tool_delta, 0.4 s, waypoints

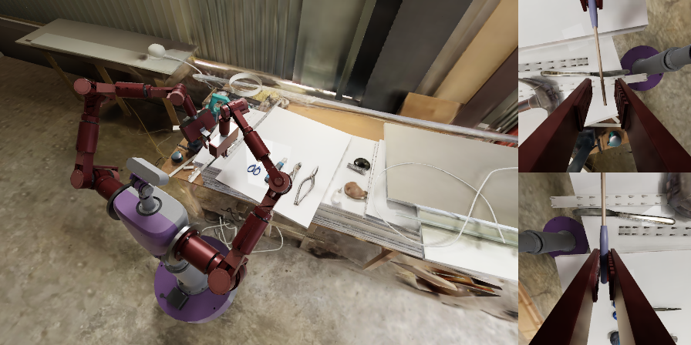R -175 918 744, -14 99 9, 55 0 83, 7. L -259 913 799, 25 94 -21, -65 1 -76, 24. Camera 1241, 0 82 57, 100 0 0

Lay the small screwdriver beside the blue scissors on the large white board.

R499502501499500504493 L468511449500500500501
